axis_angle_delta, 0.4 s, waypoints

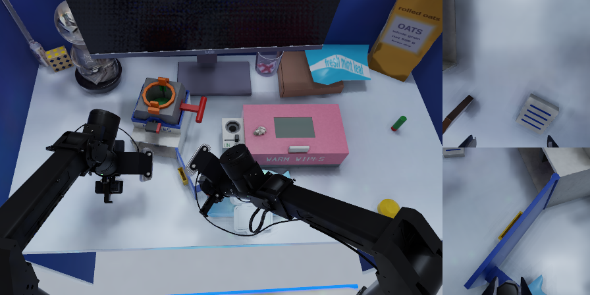R 323 28 80, 40 59 -70, 83 -56 0, 17. L 361 243 72, 26 2 -97, -97 3 -26, 53. Camera 7 20 851, 46 -5 -89, -6 -100 2

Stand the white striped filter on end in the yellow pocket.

right position: 0.0 0.0 0.0; rotation: 0.78 0.59 0.20 0.1; gripper: 0.2
left position: -2.3 -1.7 -0.1; rotation: 0.84 0.21 -0.50 28.8; gripper: 5.4
